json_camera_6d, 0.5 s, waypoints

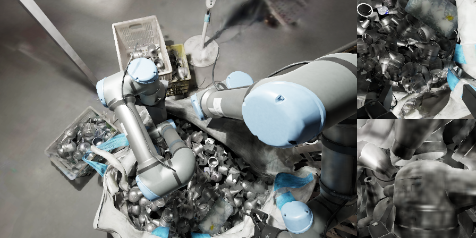R -115 252 1255, 11 23 97, -94 35 2, 81. L 272 443 718, -43 20 88, -15 95 -29, 88. Camera 1542, 0 -28 -96
{"right": {"position": [-0.115, 0.252, 1.255], "rotation": [0.330, 0.909, -0.254, -0.938, 0.346, 0.021], "gripper": 0.081}, "left": {"position": [0.272, 0.443, 0.718], "rotation": [0.891, 0.253, 0.377, -0.148, 0.947, -0.286], "gripper": 0.088}}

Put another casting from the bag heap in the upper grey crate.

{"right": {"position": [-0.113, 0.216, 1.151], "rotation": [0.331, 0.909, -0.254, -0.938, 0.347, 0.020], "gripper": 0.040}, "left": {"position": [0.272, 0.442, 0.718], "rotation": [0.892, 0.252, 0.376, -0.147, 0.947, -0.286], "gripper": 0.087}}
